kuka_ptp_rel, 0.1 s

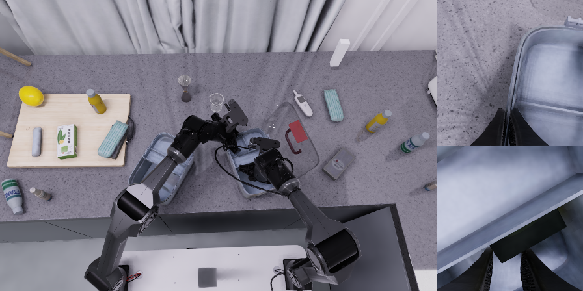R joints 25 90 -67 -6 66 40, 288 -179 40, 12 -2 -99, -23 -97 0, 22. L joints -39 128 -126 -18 59 29, 417 -108 89, 27 -53 -80, -89 -45 0, 5. Camera -1 0 1013, 38 -5 -92, -4 -100 4

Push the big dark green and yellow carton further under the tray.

R: PTP_REL {A1 0.27, A2 -1.71, A3 0.21, A4 -0.93, A5 -0.76, A6 -0.73}
R: GRIP(22.2)
L: PTP_REL {A1 0.02, A2 0.03, A3 0.02, A4 -0.02, A5 -0.05, A6 0.04}
L: GRIP(0.0)
